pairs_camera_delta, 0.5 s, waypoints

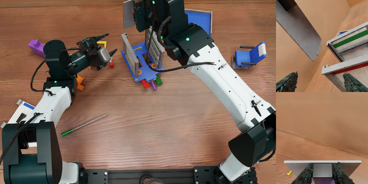R 7 -258 675, -41 -64 65, 90 -39 19, 22. L -90 -157 758, 78 -54 32, 44 83 34, 49. Camera 899, 0 -33 -95

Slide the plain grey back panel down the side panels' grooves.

R: position x=+1 y=+8 z=+17 rotation rx=-1.7 ry=+1.4 rz=-0.1 grip=-10 | L: position x=+0 y=+0 z=+1 rotation rx=-0.1 ry=+0.1 rz=+0.3 grip=+1
